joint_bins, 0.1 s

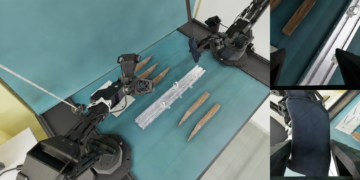R joints -5 -19 71 12 -54 36, 67 -122 217, 26 97 2, 71 -17 -68, 47. L joints 24 -34 54 -14 27 -8, 105 183 174, 18 -67 -72, -76 -56 32, 64. Camera -211 496 792, 42 -37 -83, -66 -75 0

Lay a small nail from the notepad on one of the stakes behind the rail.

127 128 128 126 129 92 12 133 135 120 133 140 136 255
